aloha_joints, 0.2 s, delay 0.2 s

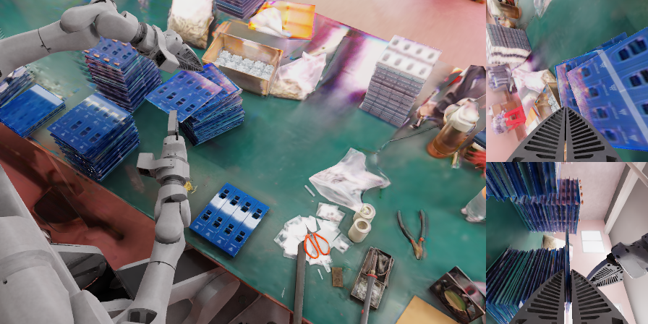R joints -83 -1 -44 -81 -90 11 -9, 469 313 193, 58 82 0, 0 0 100, 9. L joints 83 69 0 -110 23 5 -57, 617 379 255, 66 -11 -74, -71 21 -67, 0. Camera 105 -446 1089, 37 45 -81, 77 -64 0
[1.445, 1.207, 0.001, -1.919, 0.409, 0.089, -0.994, 0.00, -1.454, -0.016, -0.771, -1.410, -1.579, 0.197, -0.162, 0.07]

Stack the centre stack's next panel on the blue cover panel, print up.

[1.440, 1.208, -0.001, -1.918, 0.405, 0.080, -0.992, 0.00, -1.458, -0.024, -0.769, -1.434, -1.579, 0.198, -0.151, 0.00]
